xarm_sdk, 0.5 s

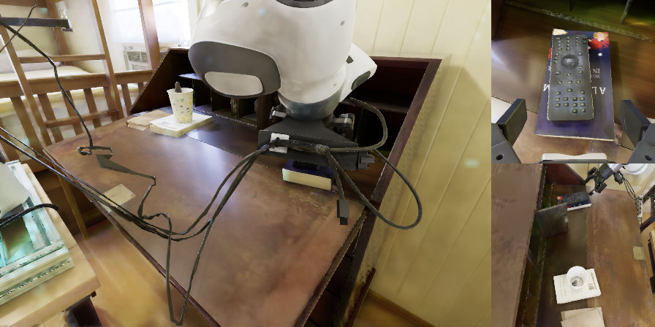R 511 -452 91, 67 27 -69, 37 -93 1, 85. Camera 72 -672 284, 65 60 -47, 68 -73 0
arm.set_servo_cartesian([511.2, -451.6, 90.9, 179.5, -46.0, 22.4])
arm.set_gripper_position(849)

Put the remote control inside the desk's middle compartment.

arm.set_servo_cartesian([508.9, -449.3, 83.4, 179.7, -45.2, 22.6])
arm.set_gripper_position(850)
